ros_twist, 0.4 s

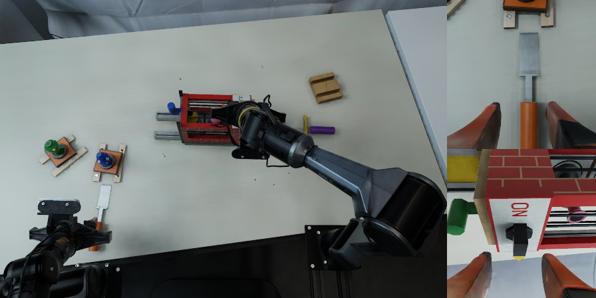R 337 -114 168, 58 -4 -81, 16 98 7, 36. L 133 291 99, 46 -4 -89, -18 -98 -5, 35. Camera 6 -2 869, 32 -7 -94, -14 -99 2

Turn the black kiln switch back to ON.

right_twist: {linear: {x: 0.020, y: 0.000, z: -0.032}, angular: {x: 0.00, y: 0.02, z: 0.00}}
right_gripper: {position: 0.036}
left_twist: {linear: {x: 0.000, y: 0.000, z: 0.000}, angular: {x: 0.00, y: 0.00, z: 0.00}}
left_gripper: {position: 0.035}
